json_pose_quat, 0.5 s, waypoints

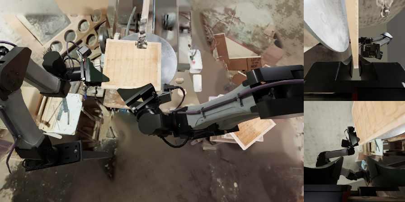R 144 -4 123, 87 41 -25, -20 -17 -97, 82. L 256 69 56, -4 -100 -6, -11 -5 99, 16. Camera -64 -56 702, 29 -6 -96, -18 -98 0
{"right": {"position": [0.144, -0.004, 0.123], "rotation": [0.506, -0.682, 0.400, -0.344], "gripper": 0.082}, "left": {"position": [0.256, 0.069, 0.056], "rotation": [0.686, 0.725, -0.056, 0.024], "gripper": 0.016}}

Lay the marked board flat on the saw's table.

{"right": {"position": [0.141, -0.013, 0.125], "rotation": [0.496, -0.681, 0.405, -0.356]}, "left": {"position": [0.250, 0.066, 0.016], "rotation": [0.681, 0.731, -0.016, -0.022], "gripper": 0.000}}
